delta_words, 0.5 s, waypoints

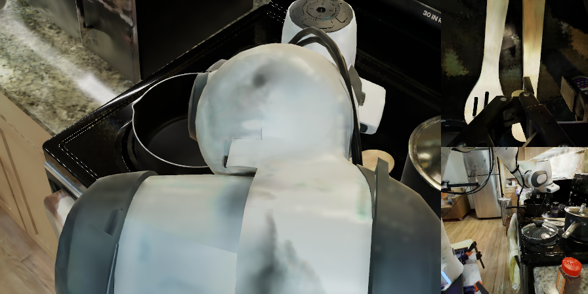R 138 770 663, 8 98 19, -47 -13 87, 37. Camera 832, 0 74 68, 100 0 0

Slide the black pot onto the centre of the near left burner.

R left 72 up 114 near 23 tipnear 4 ccw 17 tipright 5 open 17
